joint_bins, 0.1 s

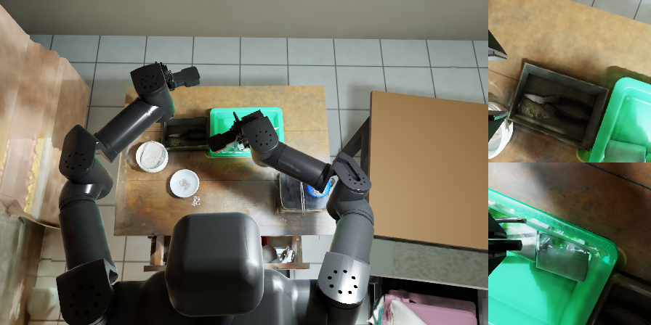R joints -54 -24 78 -87 31 37 76, 508 -68 81, 17 1 -99, 90 40 16, 12. L joints -74 23 -84 -64 -2 61 -77, 581 196 167, 0 0 -100, -94 -34 0, 50. Camera 57 -42 1259, 30 -1 -95, -1 -100 1

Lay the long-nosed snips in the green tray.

128 141 122 148 126 137 119 0 128 128 128 128 128 128 128 120
